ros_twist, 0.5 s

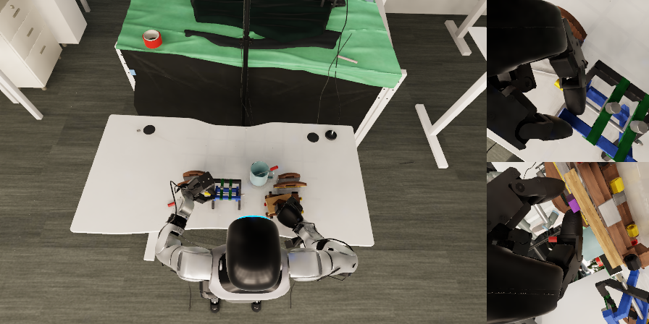R 278 -177 65, 82 -28 -50, 32 95 0, 20, tips 4 69 130, 2 98 125, -44 44 62. L 300 129 97, -25 -65 -72, -95 1 32, 12, tips 18 -71 128, 17 -87 130, -33 -36 59. Camera -133 37 1129, 50 -3 -87, -1 -100 2

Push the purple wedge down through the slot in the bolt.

right_twist: {linear: {x: -0.001, y: 0.002, z: 0.000}, angular: {x: 0.01, y: 0.00, z: 0.00}}
right_gripper: {position: 0.026}
right_thumb: {thumb_x: 0.000, thumb_y: 0.000, thumb_z: 0.000}
right_index: {index_x: 0.000, index_y: 0.000, index_z: 0.000}
right_middle: {middle_x: 0.000, middle_y: 0.000, middle_z: 0.000}
left_twist: {linear: {x: 0.000, y: 0.000, z: 0.000}, angular: {x: 0.00, y: 0.00, z: 0.00}}
left_gripper: {position: 0.000}
left_thumb: {thumb_x: 0.000, thumb_y: 0.000, thumb_z: 0.000}
left_index: {index_x: 0.000, index_y: 0.000, index_z: 0.000}
left_middle: {middle_x: 0.000, middle_y: 0.000, middle_z: 0.000}
